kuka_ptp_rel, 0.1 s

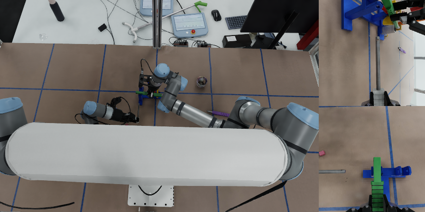R joints 37 -34 71 -72 119 -18, 536 33 115, 2 25 -97, 100 -4 1, 23. L joints -29 -111 -83 -178 -118 -95, 351 108 106, -2 -82 -58, -1 -58 82, 22. Camera -153 -25 1505, 40 -1 -92, 2 -100 1

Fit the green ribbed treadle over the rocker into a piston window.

R: PTP_REL {A1 0.01, A2 -0.12, A3 0.16, A4 -0.04, A5 0.00, A6 0.00}
R: GRIP(0.2)
L: GRIP(0.2)
